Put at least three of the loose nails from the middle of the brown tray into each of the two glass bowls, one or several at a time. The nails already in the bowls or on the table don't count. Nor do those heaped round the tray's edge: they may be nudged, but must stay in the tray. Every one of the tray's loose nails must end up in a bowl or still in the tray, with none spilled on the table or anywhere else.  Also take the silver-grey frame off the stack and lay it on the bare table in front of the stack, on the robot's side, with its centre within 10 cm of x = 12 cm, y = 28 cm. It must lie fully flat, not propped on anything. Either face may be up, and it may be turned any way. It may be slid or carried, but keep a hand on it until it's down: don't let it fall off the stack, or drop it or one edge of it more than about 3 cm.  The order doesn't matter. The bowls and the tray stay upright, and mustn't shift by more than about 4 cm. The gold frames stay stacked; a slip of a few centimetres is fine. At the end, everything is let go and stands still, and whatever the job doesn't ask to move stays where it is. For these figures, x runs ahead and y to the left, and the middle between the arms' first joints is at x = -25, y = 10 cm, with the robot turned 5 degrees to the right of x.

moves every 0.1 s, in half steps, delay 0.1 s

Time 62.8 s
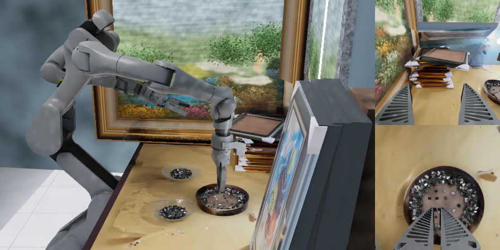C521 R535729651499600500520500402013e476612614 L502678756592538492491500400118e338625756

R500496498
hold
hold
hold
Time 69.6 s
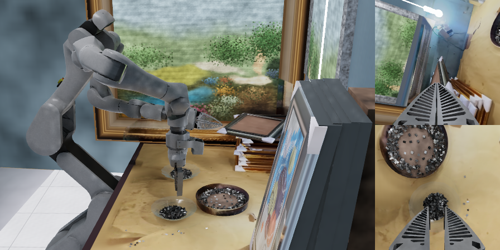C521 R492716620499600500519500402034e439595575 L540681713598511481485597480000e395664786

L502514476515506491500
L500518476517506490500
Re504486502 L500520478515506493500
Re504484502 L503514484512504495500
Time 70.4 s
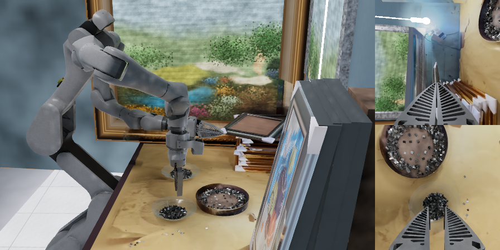C521 R492716620499600500519500402034e439593576 L541687706597506478493600498000e400666784

L502506496506502497500
L499510494506502497500
L499510494504504498500
L500506496
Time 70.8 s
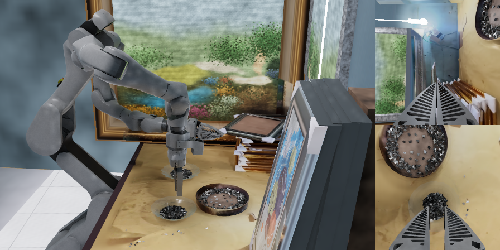C521 R492716620499600500519500402035e439593576 L541689705597506477495600501000e401666784

hold
hold
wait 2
L495500516
L491498533
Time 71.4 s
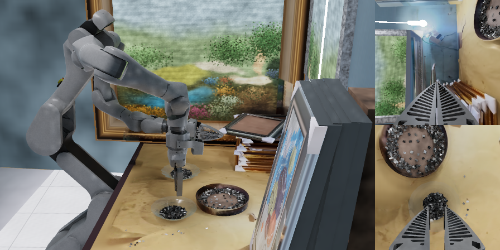C521 R492716620499600500519500402035e439593576 L541690706597505476495600502000e401666785

L485498539502496500500
L483500540502494500500
L486500547500492500500
L488500549500490500500
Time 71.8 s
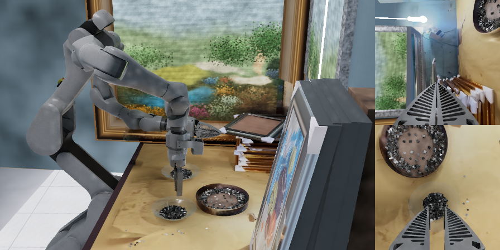C521 R492716620499600500519500402035e439593576 L539689713597505478495600502000e397663789

L488502549500490502500
L490502549500490502500
L492502549500490500500
L492502549500490500500
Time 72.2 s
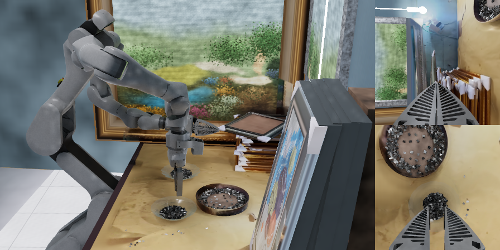C521 R492716620499600500519500402035e439593576 L537689722599505484495600502000e394662791

L495502551500490500500
L496500551500490500500
L498502550500488502500
L500500548500490502500
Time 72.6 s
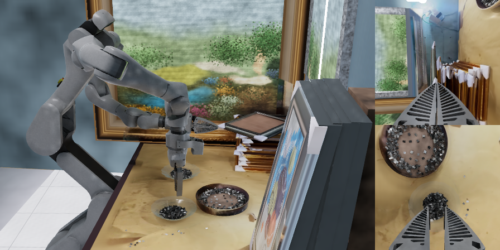C521 R492716620499600500519500402035e439593576 L536689732599505490495600502000e391660792

L501502532500494500500
L500502526500494500500
L501502528500494500500
L501502532500492500500
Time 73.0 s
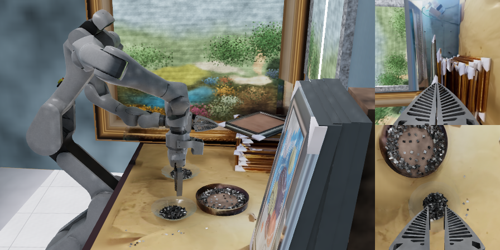C521 R492716620499600500519500402035e439593576 L537689738600505494495600502000e390659793

L500502524
L500502520
L500502518500496502500
L499502514
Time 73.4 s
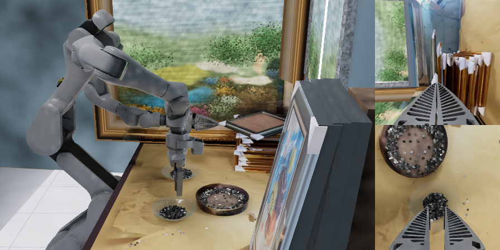C521 R492716620499600500519500402035e439593576 L537689742600505497495600502000e390659793

L501502516500496500500
L501502516
L501502516500496500500
L501500512
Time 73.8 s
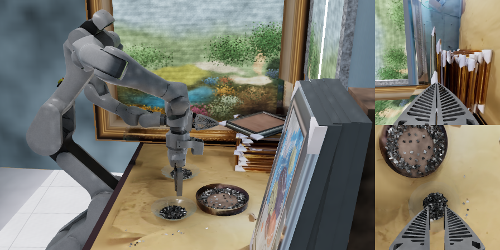C521 R492716620499600500519500402035e439593576 L538689744600505499495600501000e389659793

L499502508
L499502506
L499502506
L498502504
L498502504
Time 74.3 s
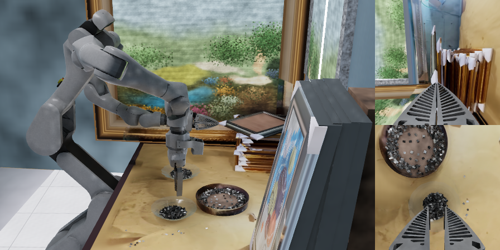C521 R492716620499600500519500402035e439593576 L538689745600505499495600502000e389659793

hold
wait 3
L485500493500494500528
L471498485500490498528
L489498471500484496520
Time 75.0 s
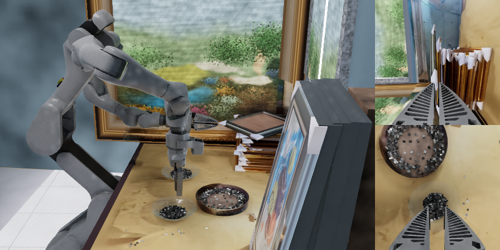C521 R492716620499600500519500402035e439593576 L536689744600505502495600501016e389660790

L513496463500478496500
L534490459499476494500
L544488458499476494500
L546488456499476494500
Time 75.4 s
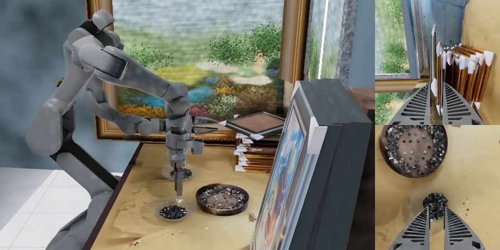C521 R492716620499600500519500402035e439593576 L537690737599502516497600501026e393668772

L546486454499476494500
L543484468499482494500
L540486480500486496500
L534488499502492496500
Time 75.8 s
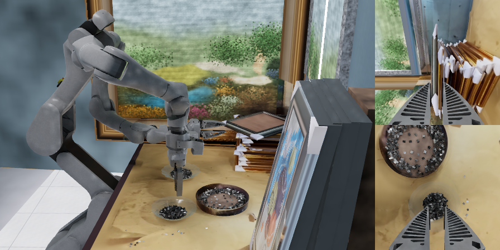C521 R492716620499600500519500402035e439593576 L545689730595500530500600501026e404672753

L531488509
L528494516
L527498514
L517504507500502500474
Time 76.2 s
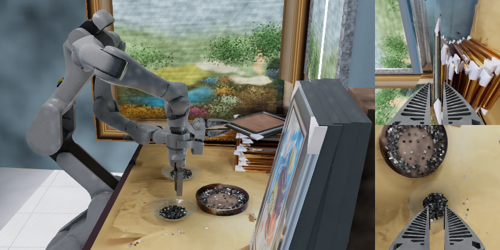C521 R492716620499600500519500402035e439593576 L550688732594498533502600502026e409672750

L508508499500502500474
L504504496500502500490
L504506496498502502490
L501504514498506502490
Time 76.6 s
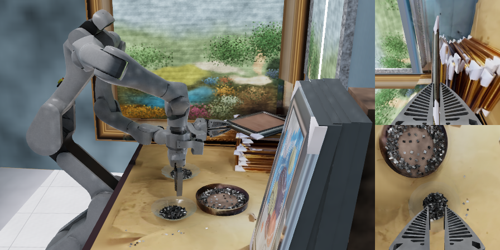C521 R492716620499600500519500402035e439593576 L551688733594498533502600502011e410672751

L497504530500508502490
L494506541500510502490
L492508545500510502490
L494508545500510502490
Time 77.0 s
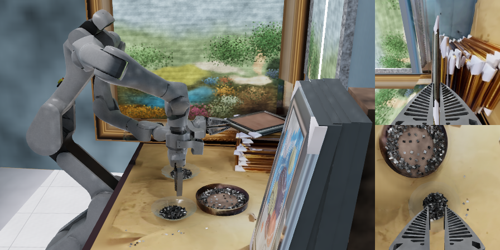C521 R492716620499600500519500402035e439593576 L551688739596498528502600501012e406672760

L496508545500510502490
L498506544500510502490
L498506550500508500490
L501504552500508500490
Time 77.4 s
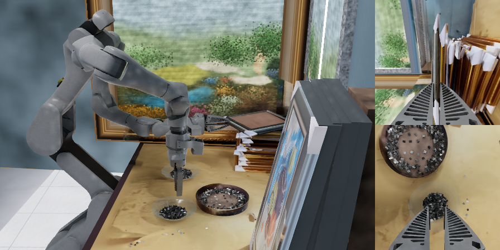C521 R492716620499600500519500402035e439593576 L551688747598498521502600501012e401670772

L502504550500508502490
L506502548502510502490
L506502546502510500490
L506502542500508500490
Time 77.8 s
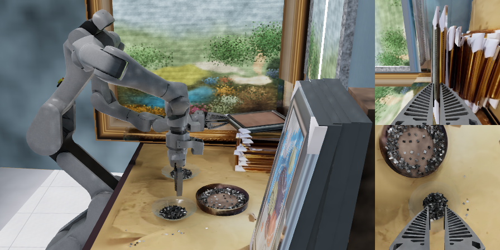C521 R492716620499600500519500402035e439593576 L551688757599498515502600501012e398666783

L507502535500508502490
L506498520500506500518
L501496506500502500518
L500494498500502500516
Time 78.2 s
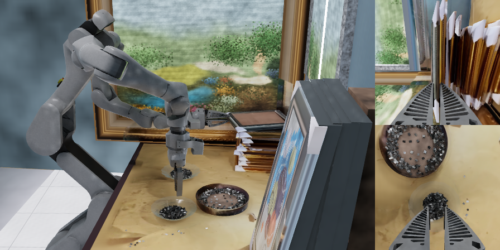C521 R492716620499600500519500402035e439593576 L552689763599498512501600501019e397663790

L502494498
L485496491500500500500
L466498483500498500500
L456498480502494500500
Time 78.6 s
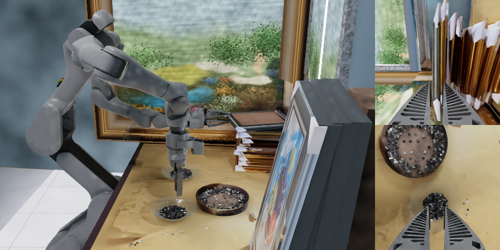C521 R492716620499600500519500402035e439593576 L551688762599499512501600501027e396663790

L454496482502494500500
L465496469500490500500
L478498456500488500500
L493498470498492500500
